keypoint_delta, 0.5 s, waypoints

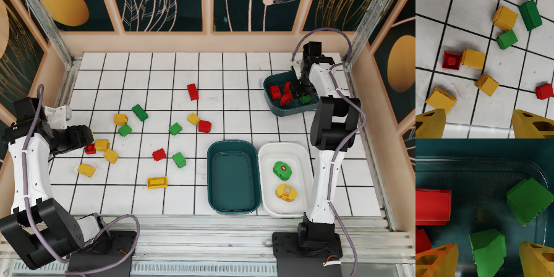R 352 918 704, 17 93 32, 94 -26 24, 49. L -391 794 433, 14 88 46, 95 -25 20, 53. Camera 964, -1 88 48, 100 1 0

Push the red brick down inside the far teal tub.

R503503500499502499508498499 L500500500504499501496501499
